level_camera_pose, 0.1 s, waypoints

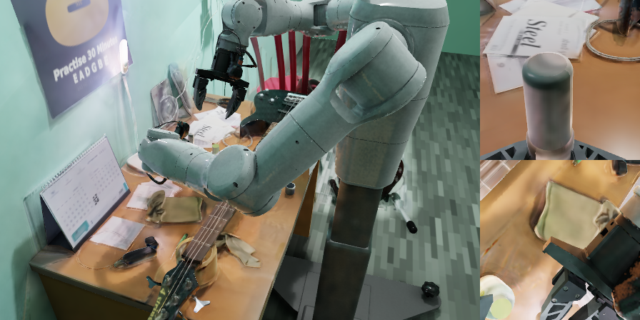R -69 525 979, -28 89 -36, -87 -39 -29, 78. L -145 686 1022, 17 54 82, 96 8 -25, 15. Camera 775, 0 57 82, 100 0 0
R483631495472589464413461471078 L464671505517554582596508475015

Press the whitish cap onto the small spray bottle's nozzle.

R483631495473589464412462471078 L455676510504550587600502495000
